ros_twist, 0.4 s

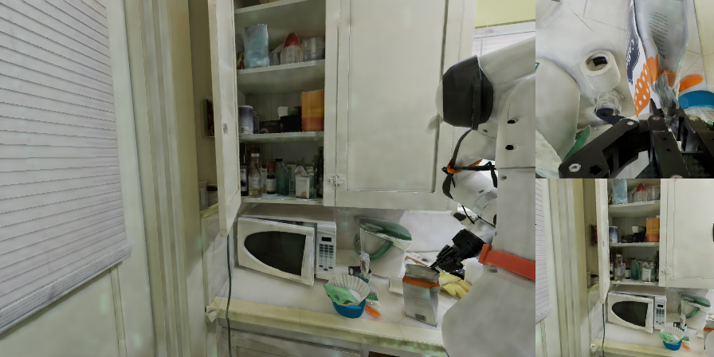R 253 -420 169, 53 21 -82, -39 92 -1, 13. Camera 14 369 550, 85 -51 -11, -52 -86 -1

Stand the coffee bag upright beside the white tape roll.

twist: {linear: {x: -0.001, y: 0.000, z: 0.002}, angular: {x: 0.00, y: 0.00, z: -0.01}}
gripper: {position: 0.000}
